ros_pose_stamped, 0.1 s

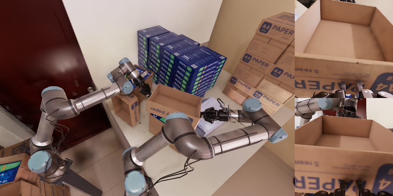R 451 -646 358, 14 92 -37, 97 -20 -12, 20. L 524 -296 389, -36 -69 -63, -92 17 35, 20. Camera -150 -406 1120, 66 13 -74, 19 -98 0
right_pose: {position: {x: 0.4512, y: -0.6464, z: 0.3581}, orientation: {x: -0.661, y: -0.497, z: -0.402, w: 0.393}}
right_gripper: {position: 0.0201}
left_pose: {position: {x: 0.5243, y: -0.2962, z: 0.3893}, orientation: {x: 0.631, y: -0.644, z: 0.132, w: 0.411}}
left_gripper: {position: 0.0201}

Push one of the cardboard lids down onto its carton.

right_pose: {position: {x: 0.4456, y: -0.6294, z: 0.3836}, orientation: {x: -0.689, y: -0.438, z: -0.360, w: 0.452}}
right_gripper: {position: 0.0200}
left_pose: {position: {x: 0.5322, y: -0.2917, z: 0.4267}, orientation: {x: 0.641, y: -0.579, z: 0.095, w: 0.494}}
left_gripper: {position: 0.0203}
